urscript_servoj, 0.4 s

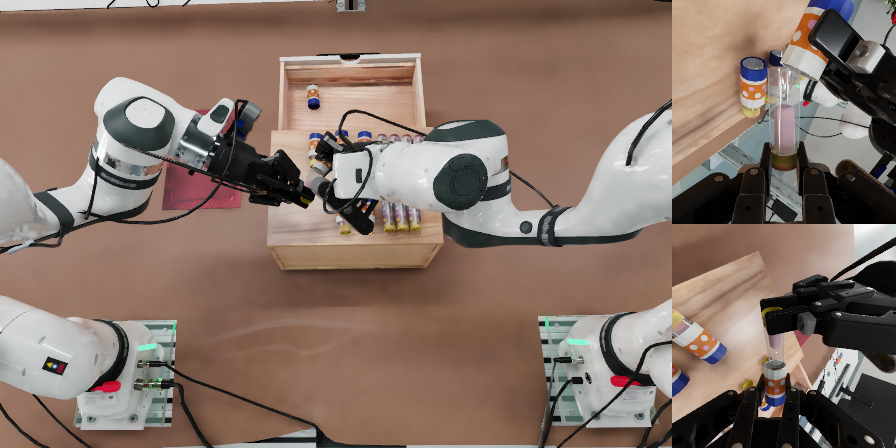R joints 41 3 17 -129 -56 169 -36, 330 59 292, 45 50 -74, 40 63 66, 29. L joints -20 -16 -14 -149 -81 112 15, 249 98 308, -33 -84 -43, 21 -51 83, 22. Camera -50 27 1046, 32 2 -95, -1 -100 -3
servoj([0.7219, 0.0485, 0.3015, -2.2521, -0.9708, 2.9410, -0.6227]) # right
rq_move(172) # right
servoj([-0.3432, -0.2849, -0.2441, -2.6020, -1.4208, 1.9627, 0.2680]) # left
rq_move(193) # left

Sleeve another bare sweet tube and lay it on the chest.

servoj([0.7222, 0.0464, 0.3041, -2.2551, -0.9735, 2.9428, -0.6190]) # right
rq_move(255) # right
servoj([-0.3394, -0.2013, -0.2549, -2.5233, -1.4088, 1.9752, 0.2614]) # left
rq_move(255) # left
